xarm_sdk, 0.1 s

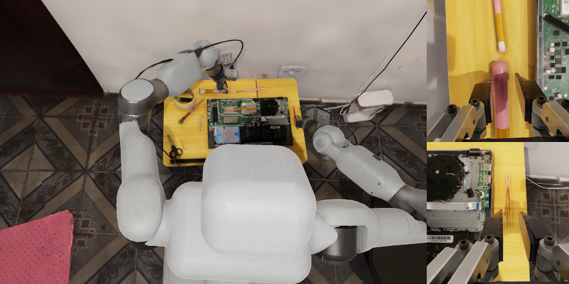R 469 -280 75, 57 6 -82, 9 -100 0, 20. L 605 28 26, 3 -27 -96, -99 -11 0, 22. Camera -36 53 1285, 30 1 -95, 5 -100 0
right.set_servo_cartesian([469.5, -279.8, 75.3, -179.7, -34.8, 5.1])
right.set_gripper_position(166)
left.set_servo_cartesian([605.0, 27.6, 26.5, 179.8, -15.8, -83.8])
left.set_gripper_position(190)

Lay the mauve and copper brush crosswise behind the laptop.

right.set_servo_cartesian([469.5, -279.7, 75.3, -179.7, -34.8, 5.1])
right.set_gripper_position(168)
left.set_servo_cartesian([595.0, 39.6, 55.9, 180.0, -17.5, -79.5])
left.set_gripper_position(156)
